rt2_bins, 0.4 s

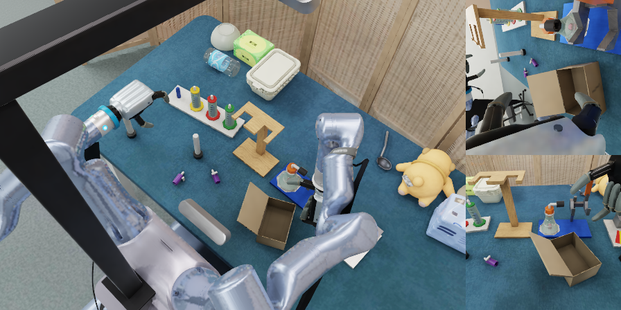R 362 -106 167, -12 78 -62, 3 -62 -79, 92, tips 5 47 132, 6 155 140, -7 87 84, -25 86 81, -44 91 80. L 289 345 195, 43 -26 -86, 90 8 43, 72, tips -1 50 138, 0 140 146, 11 83 87, 29 84 82, 48 90 80. Camera -112 -302 1196, 38 34 -86, 67 -74 0

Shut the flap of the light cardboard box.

0 113 117 127 146 146 98 2 128 128 128 128 128 128 128 128 128 128 128 128 128 128 128 140 84 123 142 138 93 47 128 128 128 128 128 128 128 128 128 128 128 128 128 128 128
